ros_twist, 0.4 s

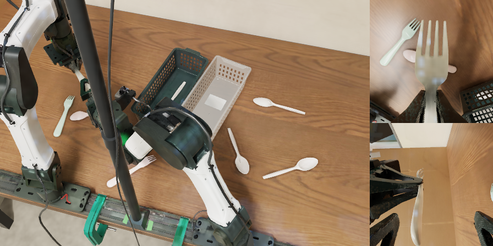R 264 230 154, 65 76 -4, -3 -3 -100, 78. L 314 285 181, 1 -1 -100, 77 -64 1, 13. Camera -278 -197 977, 52 14 -84, 26 -97 0

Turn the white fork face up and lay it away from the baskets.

right_twist: {linear: {x: 0.000, y: -0.001, z: 0.001}, angular: {x: 0.00, y: 0.00, z: -0.01}}
right_gripper: {position: 0.078}
left_twist: {linear: {x: 0.000, y: 0.000, z: 0.000}, angular: {x: 0.00, y: 0.00, z: 0.00}}
left_gripper: {position: 0.000}
